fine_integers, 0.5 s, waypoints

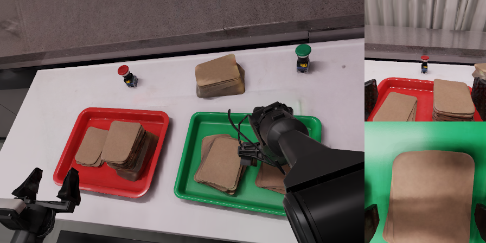R 282 -178 32, 10 0 -100, -3 -100 0, 100. L 179 290 193, 100 1 -8, 2 -100 4, 100. Camera 10 -212 716, 46 34 -82, 14 -94 -31
28248,-17843,3186,-31355,431,-1558,9980,17888,29026,19342,22921,656,21197,9980

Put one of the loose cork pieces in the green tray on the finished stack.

28259,-18338,2420,-31449,351,-1556,9980,17888,29025,19343,22920,657,21197,9980
